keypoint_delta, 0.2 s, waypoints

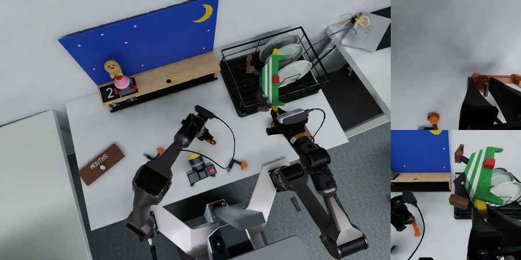R 284 813 300, -28 48 83, 95 -1 32, 16. L 9 1017 282, 6 99 14, 85 2 -52, 32. Camera 1080, 0 96 28, 100 0 0

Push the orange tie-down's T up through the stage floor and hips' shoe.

R500500500515500505485500495 L460491516471499515524500481
